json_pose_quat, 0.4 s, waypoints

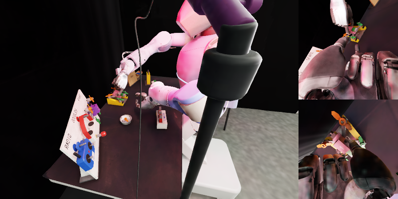R 610 -16 80, 57 -5 -82, -5 -100 2, 27, tips -51 -71 199, -48 -107 199, -28 -75 101, -8 -76 93, 11 -84 84. L 426 99 119, 64 -76 -10, -6 8 -100, 25, tips -47 78 194, -46 111 193, -28 79 96, -7 80 91, 13 87 82. Camera 236 816 597, 12 -82 -55, -99 -15 0
{"right": {"position": [0.610, -0.016, 0.080], "rotation": [0.018, 0.953, -0.022, 0.301], "gripper": 0.027, "thumb": [-0.051, -0.071, 0.199], "index": [-0.048, -0.107, 0.199], "middle": [-0.028, -0.075, 0.101], "ring": [-0.008, -0.076, 0.093], "little": [0.011, -0.084, 0.084]}, "left": {"position": [0.426, 0.099, 0.119], "rotation": [0.235, -0.253, 0.697, -0.629], "gripper": 0.025, "thumb": [-0.047, 0.078, 0.194], "index": [-0.046, 0.111, 0.193], "middle": [-0.028, 0.079, 0.096], "ring": [-0.007, 0.080, 0.091], "little": [0.013, 0.087, 0.082]}}

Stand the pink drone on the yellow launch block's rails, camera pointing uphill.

{"right": {"position": [0.609, -0.016, 0.080], "gripper": 0.033, "thumb": [-0.053, -0.068, 0.199], "index": [-0.049, -0.109, 0.200], "middle": [-0.028, -0.074, 0.101]}, "left": {"rotation": [0.234, -0.253, 0.697, -0.628], "gripper": 0.028, "index": [-0.045, 0.111, 0.193]}}
